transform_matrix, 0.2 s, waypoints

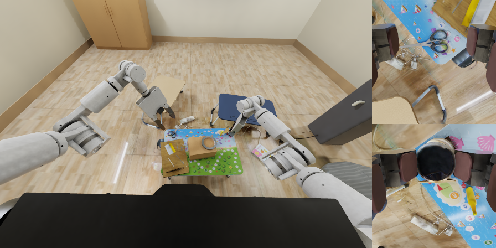R 674 -404 45, 18 0 -98, -82 55 -15, 41. L 621 125 228, 4 -33 -94, -73 63 -26, 101. Base. Camera 65 -3 965, 59 0 -80, 2 -100 2
right matrix: -0.536 -0.825 0.183 0.674 -0.838 0.545 0.005 -0.404 -0.104 -0.150 -0.983 0.045; gripper: 0.041
left matrix: -0.682 -0.730 0.043 0.621 -0.699 0.634 -0.330 0.125 0.214 -0.255 -0.943 0.228; gripper: 0.101
base: 0.000 0.000 0.000

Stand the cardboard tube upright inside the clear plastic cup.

right matrix: -0.536 -0.825 0.179 0.670 -0.838 0.545 0.005 -0.407 -0.102 -0.148 -0.984 0.065; gripper: 0.040
left matrix: -0.681 -0.731 0.043 0.621 -0.700 0.633 -0.331 0.125 0.214 -0.256 -0.943 0.228
